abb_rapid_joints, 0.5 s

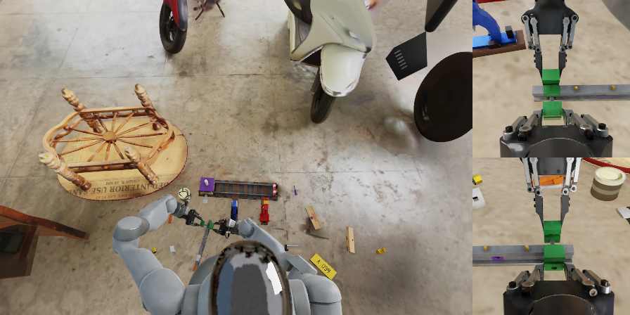R joints -45 85 -20 56 -9 -12 -30, 367 174 32, 18 69 -70, 97 -25 0, 30. L joints 8 -48 77 -51 -21 -23 44, 385 244 54, -13 -49 -86, -97 25 0, 30. Camera 46 17 1541, 47 1 -88, 0 -100 -1
T_ROB_R: MoveAbsJ [-44.7,85.2,-20.5,55.8,-8.7,-11.9,-29.8], vmax, fine, tool0;
T_ROB_R: g_MoveTo 29.8;
T_ROB_L: MoveAbsJ [8.1,-47.5,76.5,-51.4,-21.5,-23.4,43.8], vmax, fine, tool0;
T_ROB_L: g_MoveTo 30.0;

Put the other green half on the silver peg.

T_ROB_R: MoveAbsJ [-44.7,85.3,-21.1,54.5,-8.4,-10.6,-28.6], vmax, fine, tool0;
T_ROB_R: g_MoveTo 0.0;
T_ROB_L: g_MoveTo 0.0;
